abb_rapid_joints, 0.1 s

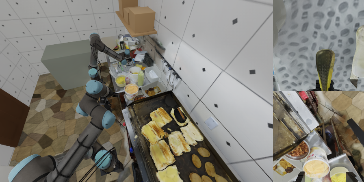R joints 126 -120 102 -99 -79 -19, 187 -146 550, 26 42 -87, -85 53 0, 65. L joints 93 -69 115 -143 -62 -84, 543 792 139, 9 47 -88, -100 5 -8, 12. Camera 203 -687 1232, 20 59 -78, 95 -32 0
T_ROB_R: MoveAbsJ [126.4,-120.5,101.8,-99.2,-79.4,-18.7], vmax, fine, tool0;
T_ROB_R: g_MoveTo 65.3;
T_ROB_L: MoveAbsJ [92.5,-69.1,114.9,-143.0,-62.4,-84.1], vmax, fine, tool0;
T_ROB_L: g_MoveTo 11.8;

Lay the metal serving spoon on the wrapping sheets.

T_ROB_L: MoveAbsJ [92.6,-68.9,114.9,-143.3,-62.3,-84.0], vmax, fine, tool0;
T_ROB_L: g_MoveTo 0.0;
